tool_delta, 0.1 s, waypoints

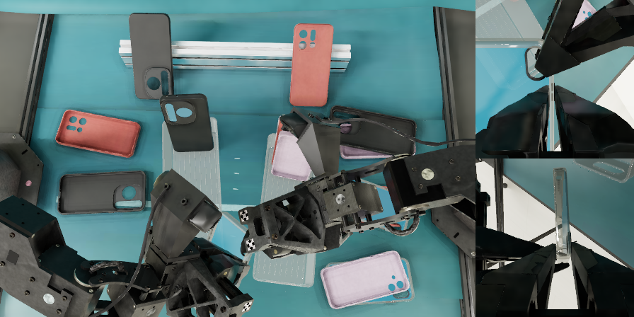R 11 536 48, -68 71 -17, 70 70 13, 10. L -9 546 18, 67 73 14, 65 -48 -59, 2. Camera 790, -2 96 28, 100 2 0

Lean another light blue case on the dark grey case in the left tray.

R503495496503501499490 L503499501500501499498
